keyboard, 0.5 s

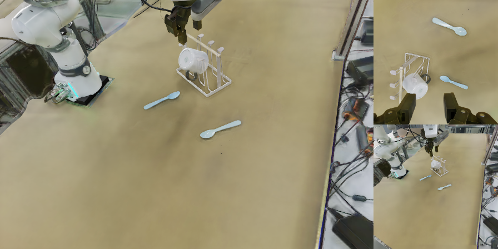R -39 395 683, -4 95 32, -69 20 -69, 43. Camera 750, -9 75 65, 99 12 0

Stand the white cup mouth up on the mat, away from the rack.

> a15 f47 w16 i9 e10 l1
